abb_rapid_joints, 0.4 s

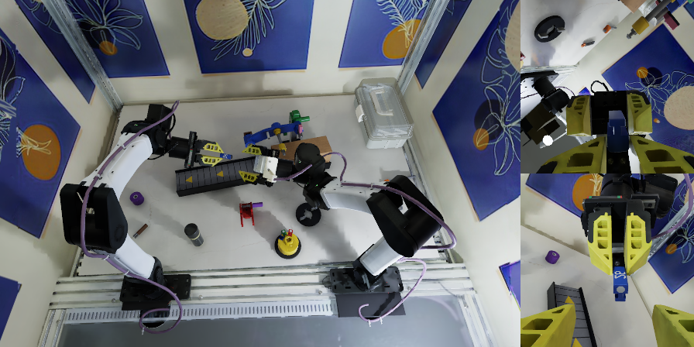R joints 37 87 38 50 -38 -37, 279 30 244, 27 96 -1, 78 -22 59, 50. L joints -9 92 75 -51 68 -72, 303 99 249, -2 -94 -34, 77 -23 60, 12. Camera -196 -23 941, 53 1 -85, -3 -100 -3
T_ROB_R: MoveAbsJ [37.1,87.1,38.1,49.5,-37.6,-36.6], vmax, fine, tool0;
T_ROB_R: g_MoveTo 49.6;
T_ROB_L: MoveAbsJ [-8.7,92.2,74.5,-51.2,68.3,-72.0], vmax, fine, tool0;
T_ROB_L: g_MoveTo 12.2;

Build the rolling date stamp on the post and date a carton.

T_ROB_R: MoveAbsJ [38.7,91.6,42.8,49.6,-35.5,-36.6], vmax, fine, tool0;
T_ROB_R: g_MoveTo 49.9;
T_ROB_L: g_MoveTo 0.0;
